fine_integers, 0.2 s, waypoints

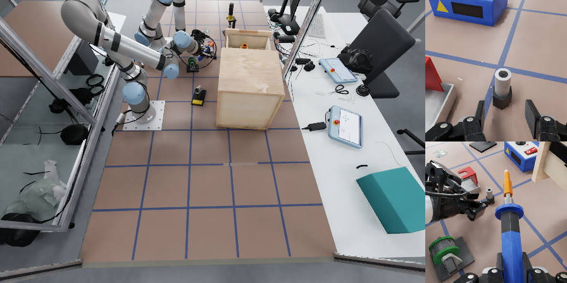R 397 -39 224, 33 61 -72, 87 -49 -1, 23. L 451 210 47, 79 22 -58, 27 -96 1, 48. Camera 424 -1124 996, 2 48 -88, 100 -2 2
39711,-3919,22381,-22490,-13083,-8937,2267,45078,20997,4686,-26622,-3735,-13771,4760

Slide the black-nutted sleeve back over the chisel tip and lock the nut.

39709,-3915,22394,-22488,-13082,-8942,20,45063,21133,4568,-26599,-3713,-13747,4787
